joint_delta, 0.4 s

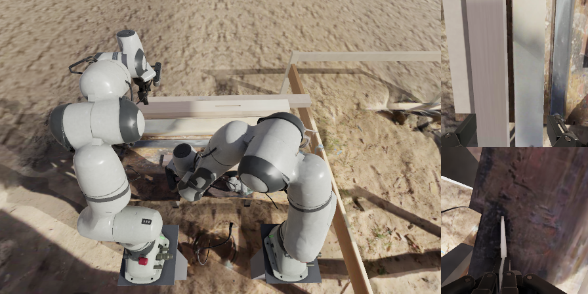R joints 57 21 1 -137 -1 158 -48, 259 121 13, 1 0 -100, 96 29 1, 5. L joints -4 20 9 -100 -3 120 93, 648 340 232, 0 0 -100, -100 -1 0, 88. Camera -194 -1 1109, 53 -2 -85, -2 -100 1

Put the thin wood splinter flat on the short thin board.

R498497503500503489498495
